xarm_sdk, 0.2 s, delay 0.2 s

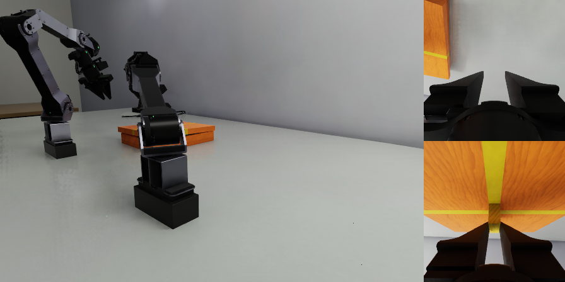R 366 180 85, 68 -4 -74, 2 100 -4, 14. L 230 407 171, 49 8 -87, -31 95 -9, 33. Camera -298 -708 260, 70 68 -23, 70 -72 0
right.set_servo_cartesian([365.5, 179.8, 85.1, -177.0, 42.6, -178.9])
right.set_gripper_position(135)
left.set_servo_cartesian([229.5, 407.0, 170.9, -174.3, 29.5, -159.3])
left.set_gripper_position(318)

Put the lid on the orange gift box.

right.set_servo_cartesian([361.0, 171.3, 77.8, -179.9, 44.6, -180.9])
right.set_gripper_position(0)
left.set_servo_cartesian([229.6, 406.8, 171.1, -174.2, 29.5, -159.3])
left.set_gripper_position(328)
